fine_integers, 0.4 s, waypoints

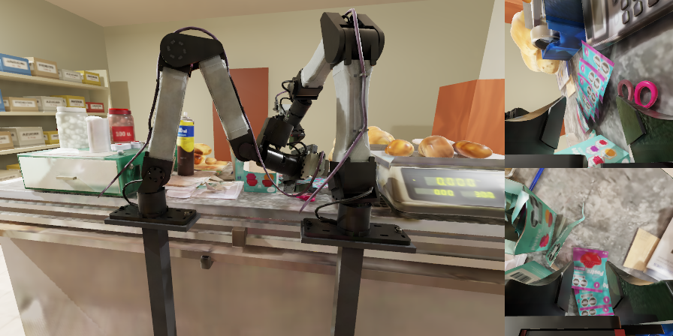R 412 -64 129, 56 41 -72, 59 -81 0, 50. L 229 -147 59, 52 -77 -38, -48 10 -87, 78. Camera -476 -106 243, 96 18 -22, 18 -98 0
41202,-6421,12898,-25853,-8398,-10363,5032,22904,-14715,5922,-11289,22282,-16692,7843

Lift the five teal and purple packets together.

42161,-5657,10461,-26098,-9215,-9377,5033,23145,-15276,5217,-11743,21734,-16445,7798
